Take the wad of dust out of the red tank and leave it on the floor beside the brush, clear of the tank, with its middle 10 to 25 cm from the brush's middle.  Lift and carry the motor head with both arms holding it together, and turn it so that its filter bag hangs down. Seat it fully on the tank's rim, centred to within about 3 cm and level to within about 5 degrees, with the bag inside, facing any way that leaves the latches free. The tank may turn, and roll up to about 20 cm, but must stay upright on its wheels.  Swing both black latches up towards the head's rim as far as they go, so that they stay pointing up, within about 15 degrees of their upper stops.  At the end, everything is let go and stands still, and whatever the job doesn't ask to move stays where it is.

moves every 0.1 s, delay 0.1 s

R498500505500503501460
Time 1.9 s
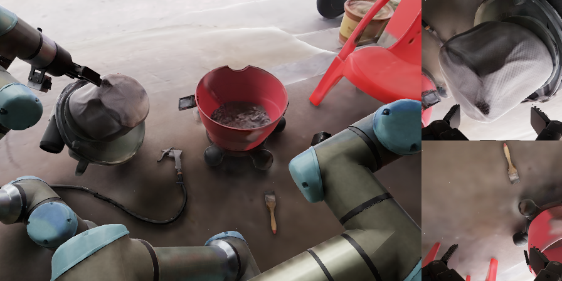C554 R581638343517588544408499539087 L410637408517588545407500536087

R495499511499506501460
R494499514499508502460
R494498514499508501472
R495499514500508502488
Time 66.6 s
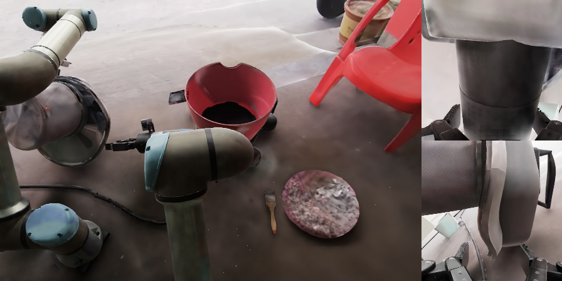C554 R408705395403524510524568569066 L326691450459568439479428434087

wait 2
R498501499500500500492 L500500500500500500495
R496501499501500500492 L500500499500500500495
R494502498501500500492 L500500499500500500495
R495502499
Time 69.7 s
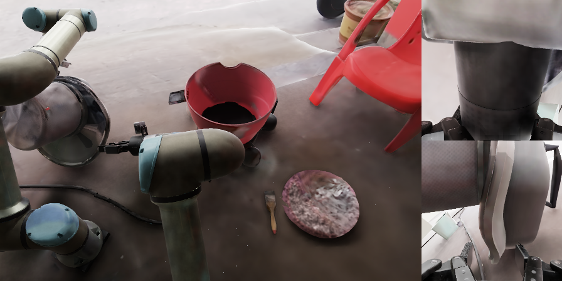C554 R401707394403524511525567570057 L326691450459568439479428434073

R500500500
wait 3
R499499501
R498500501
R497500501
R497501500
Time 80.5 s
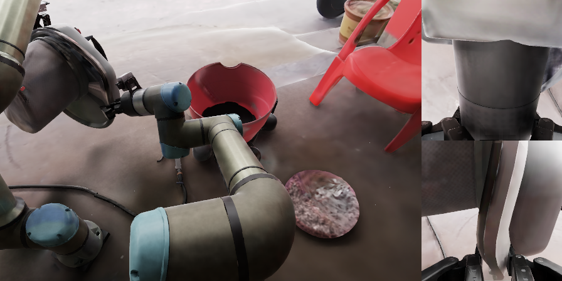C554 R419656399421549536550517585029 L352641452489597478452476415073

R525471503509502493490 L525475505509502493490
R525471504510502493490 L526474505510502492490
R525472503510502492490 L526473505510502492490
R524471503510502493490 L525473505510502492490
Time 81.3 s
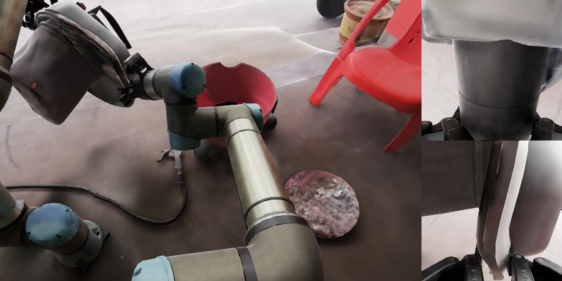C554 R437638402433554551554489583029 L371625455508600500446504416073

R525471503510502492490 L525473504510502492490
R525472503510502492490 L525474504510502493490
R523473502509502493490 L523476504509501493490
R521475502508502494490 L521478504509501493490
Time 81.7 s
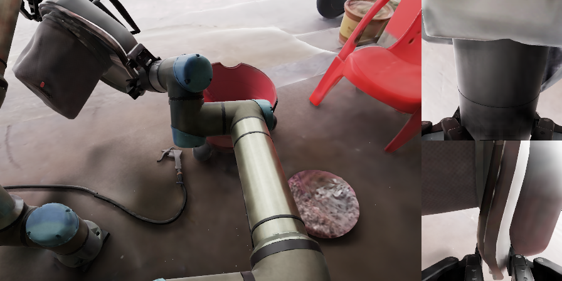C554 R446629403440554559555474580029 L380617457518598511445519419073

R517478502507501495490 L518481503507501494490
R515480502506501495490 L516482503507501495490
R511485501505501496490 L512486502505501497490
R509486501504501497490 L510487501504501497490
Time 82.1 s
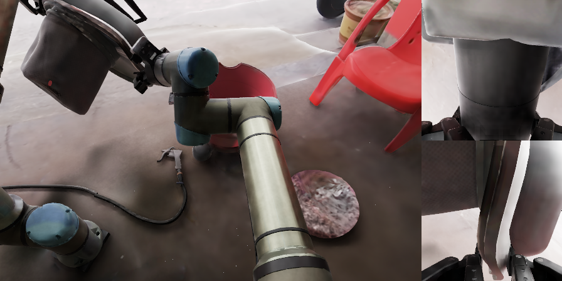C554 R453623404444553564554464576029 L386611458525595518446529421073

R504491500 L505492501
R502493500 L503494500
R500496500 L501497500
R500496500 L500497500
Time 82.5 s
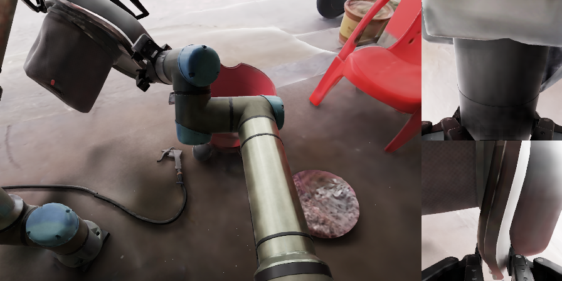C554 R454621404446553565553462575029 L388609458527594520446531422073

R500496500 L500497500
R500496500 L500497500
R500497500 L501497500
L501497500
L500497500
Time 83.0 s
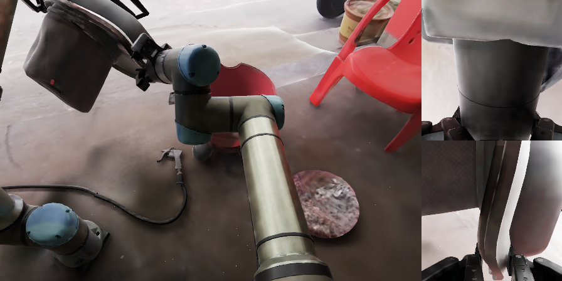C554 R454621404446553565553461575029 L388609458527594520446532422073

L500497500
hold
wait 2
R506499501502500499490 L506499501502500499490
R512498501503501498490 L512498501504500497490
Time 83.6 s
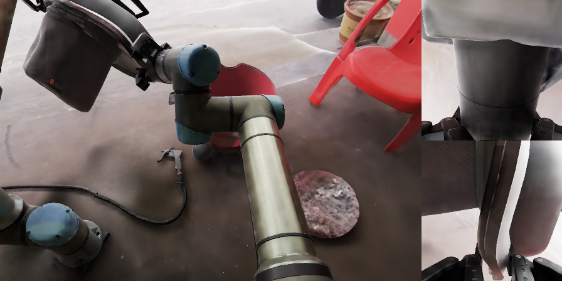C554 R454620404446552566553461575029 L388609458527594520446532422073

R512498501503501497490 L512498501503500497490
R511499500502501497490 L512499501503501497490
R512499501503500497490 L514498502503501497490
R516498501504501496490 L518498503504501497490
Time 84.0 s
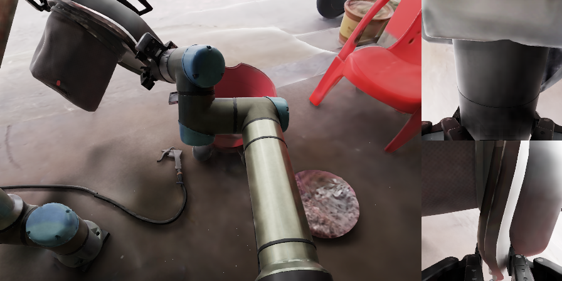C554 R459619404448551568553457573030 L392608458530592524447537424073

R516498501504501496490 L517498502504501497490
R512499501503501497490 L513499502503500497490
R512499501503500497490 L513499502503501497490
R513499501503500497490 L514499502503501497490
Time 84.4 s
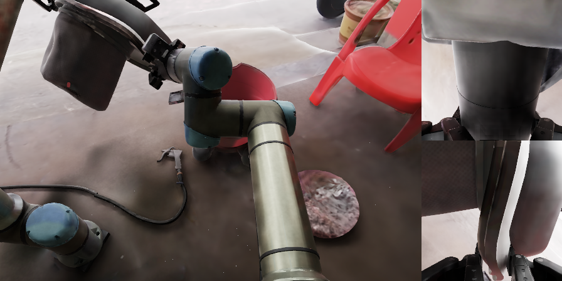C554 R464618404451550571552451570029 L397607459534590528447543427073

R516499501504501496490 L517498502504501496490
R516498501504501496490 L517498502504500496490
R516498501504501496490 L517498502504500496490
R516498501504501496490 L517498502504501496490
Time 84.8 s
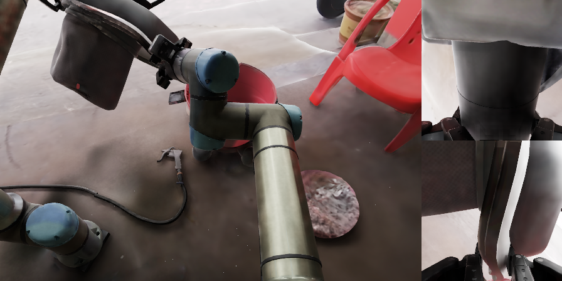C554 R470616405454548574550445567029 L403605460538587532449549430073

R510500500502500497490 L512499501502501497490
R511500500502500497490 L512498502503501497490
R513500501503501497490 L514499502503500497490
R516498501504501497490 L517497503504501496490
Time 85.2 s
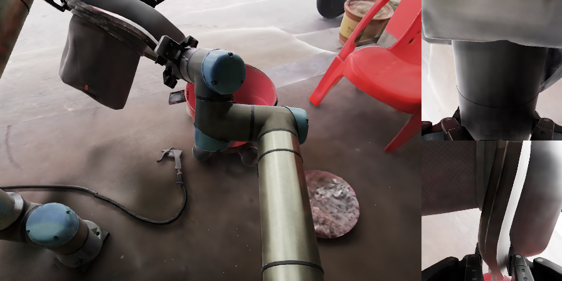C554 R474615405456547577548441564029 L408605460542584535450554432073

R516499501504501496490 L517498502504501496490
R516499501504501496490 L517498502504501496490
R516499501504501496490 L516498502504500496490
R511499501502501498490 L512498502503500497490
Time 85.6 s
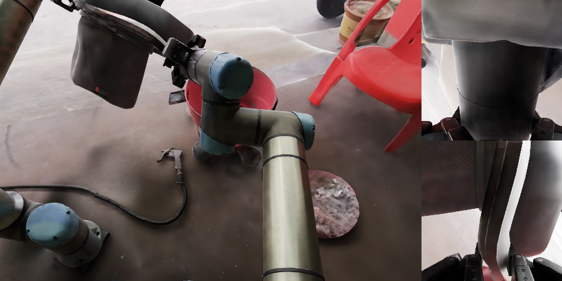C554 R480614406460545580546435560030 L414604461546580539452560436073

R511500501502500497490 L512499502503500497490
R512500501503501497490 L513498502503501497490
R516499501504501496490 L517498502504501496490
R516499501504501496490 L517498502504501496490
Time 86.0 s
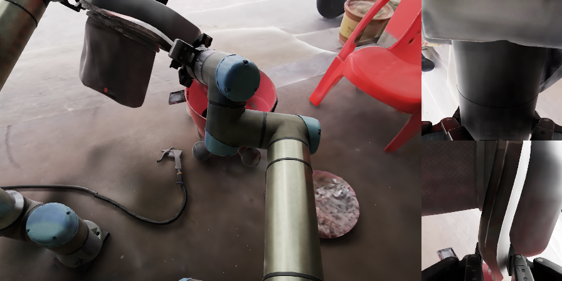C554 R484613406462543581545432558030 L418603461549577542453563438073

R516499501504501496490 L517499502504500496490
R516499501504501496490 L517497502504501496490
R511500500502501497490 L511498501503500497490
R511500501502500497490 L512499502503501497490
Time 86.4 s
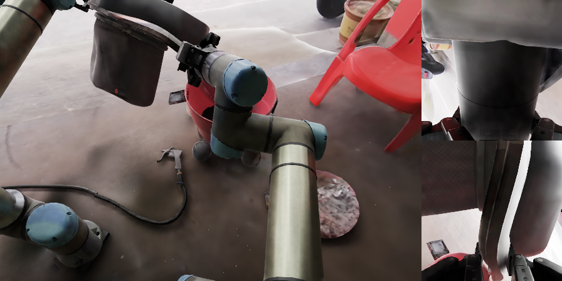C554 R490611407465540585542426552030 L425602462554571545456569443073

R512501501503500497490 L513499502503501497490
R516500501504501497490 L517498503504501497490
R516500501504501496490 L517498502504500497490
R516499501504501496490 L516498502504500496490
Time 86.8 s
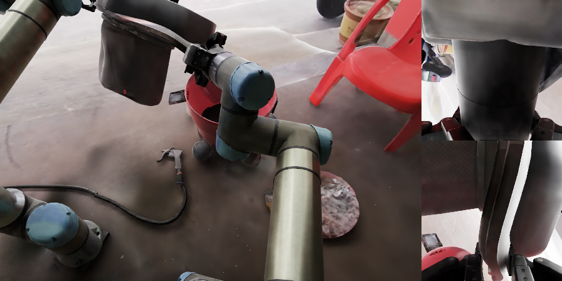C554 R495611407467538587539422549030 L430601463557567548458573446073

R516499501504501496490 L517499502504501496490
R510500501502501498490 L511499502503501497490
R511501501502501497490 L512499502503500497490
R512501501503500497490 L513499502503500497490
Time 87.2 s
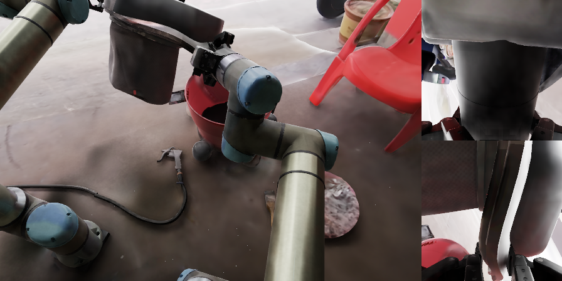C554 R500610407470535589537418545030 L435600463560563550461577450073

R517500501504501496490 L517499502504501496490
R515500501504501497490 L516499502504501496490
R515500501503501496490 L516499502504501496490
R516501502504501496490 L517500503504501496490
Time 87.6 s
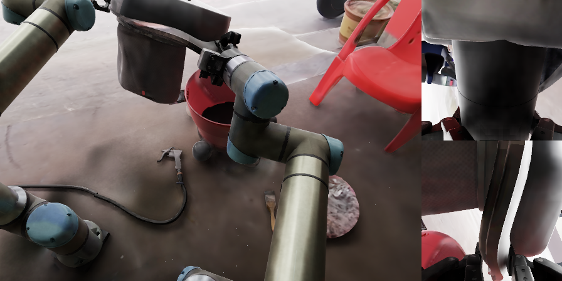C554 R505609408472532591534415540030 L440599464563557552464581455073

R511502501502500497490 L512500502503500498490
R511502501503501498490 L512501502503500497490
R512502501502501497490 L513501502503500497490
R516501501504501496490 L517500503504501496490
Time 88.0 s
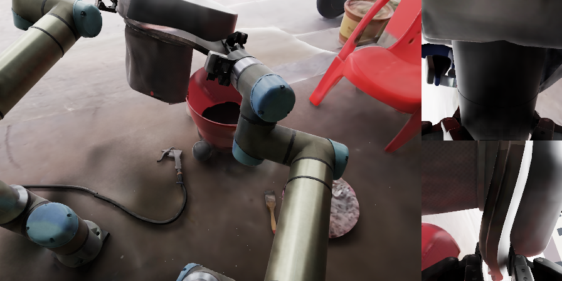C554 R510608408474529592531412536030 L445599464565553554467585458073

R516502502503501496490 L518501503504501496490
R516502502504501496490 L517501503504501496490
R516502502504501497490 L516501503504501496490
R511503501502500498490 L512501502502501498490
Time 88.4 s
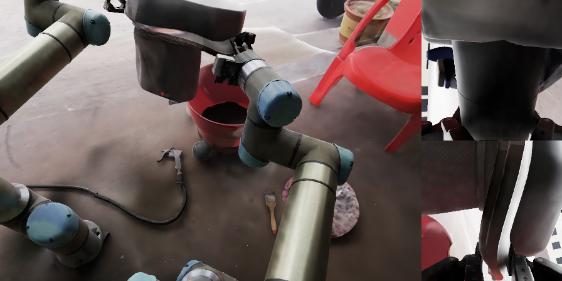C554 R516608408477525594527409531030 L451598465569546556470588464073

R511503501502500498490 L512502502502500498490
R512503501502501497490 L513502503503500497490
R516503502504501496490 L517501503504501496490
R516504502504501496490 L517503503504501496490
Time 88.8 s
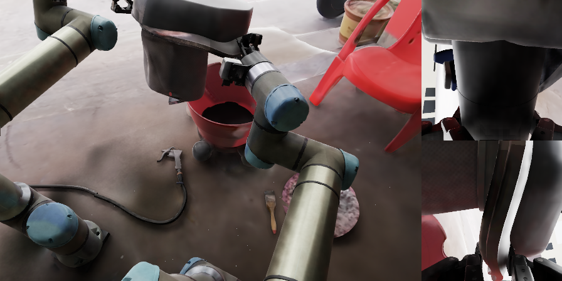C554 R520607409479522595524407527030 L456598465571541557473591468073

R516504502504501496490 L517502502504501496490
R516503502503501496490 L517502503504500496490
R511503501 L511502502502500497490
R511504501502500498490 L512503502502500497490
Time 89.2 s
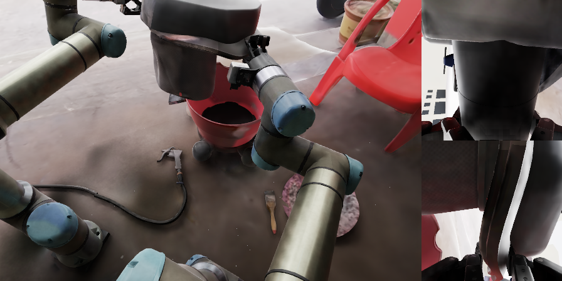C554 R526607409481518596519404522030 L462598466573535558477593472073

R512505501503501498490 L513502502503501497490
R516505502504501497490 L517503503504501496490
R516505502503501496490 L517503503504501496490
R516505502503501496490 L517503503504501496490
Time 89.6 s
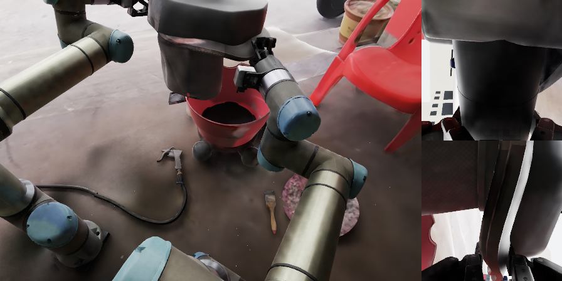C554 R531608409482514597516403517030 L466599467575530559481595477074

R516505502503501496490 L517503503504501497490
R511505502502501498490 L511503502503500498490
R511505502502501498490 L511503502503500497490
R511505501503501498490 L512503502503500497490
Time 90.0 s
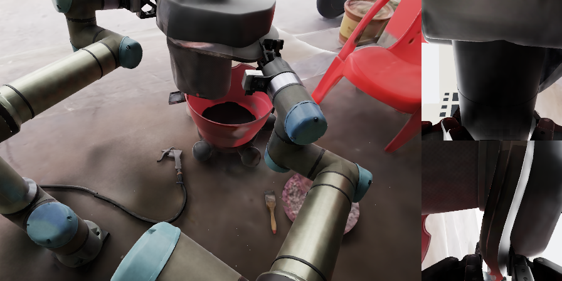C554 R535608410484511598512402513030 L471599467577524559484597481074

R515505502503501497490 L515504502503501497490
R513505502503500497490 L514503502503501497490
R511504502502500497490 L512503502502501497490
R511504501502501498490 L511502502502500497490
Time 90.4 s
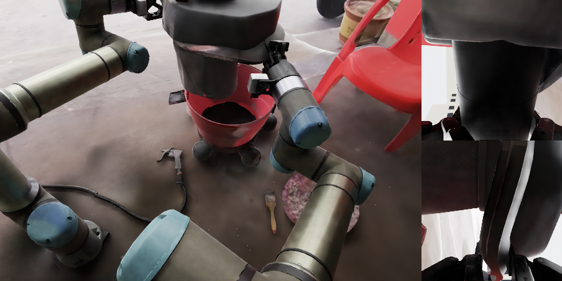C554 R540609410485507599508401508030 L476600468578519559488598486074

R509504501502501498490 L510503502502500498490
R509505501 L509503501502500498490
R508505501501500499490 L508503501502500498490
R506504501 L506503501
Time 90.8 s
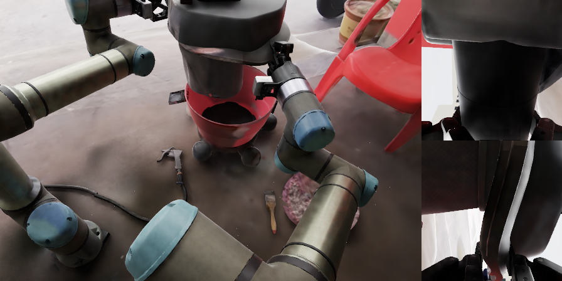C554 R543609410486505599506400505030 L480600468579515559490599489074

R505504501501500499490 L506502502
R505504501 L505502501501500499490
R505503501501501499490 L506502501
R505503501 L505502501502501498490
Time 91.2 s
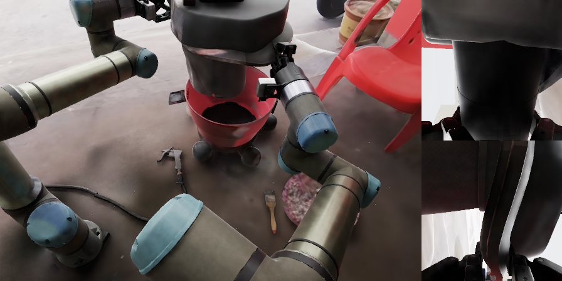C554 R545609411486503599504400504030 L482600468579513560491599490074

R505503502501501499490 L505502501
R504503501 L505502501
R504503501 L504501501
R504503501 L504501501501500499490
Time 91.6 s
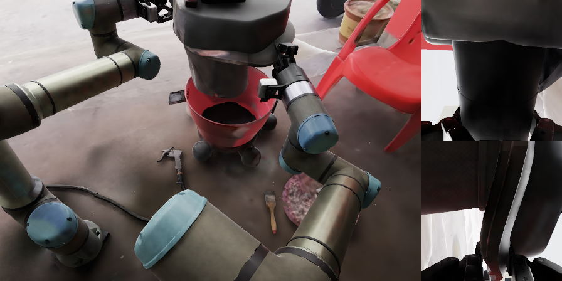C554 R547610411487502599503400502030 L483601468580511559493599492074

R503503501500500499490 L504501501
R503502501 L503501501
R503503501501500499490 L503502501
R503503501 L503501501501500499490
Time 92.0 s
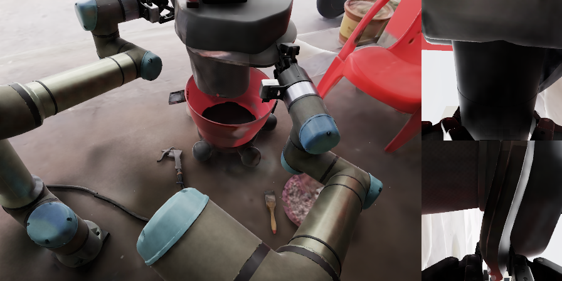C554 R548610411487502599502400502030 L484601469580510559493599493074

R503503501 L504501501
R503502500 L504501501
R503502501500501500490 L504502501
R503502501 L503501501501500499490
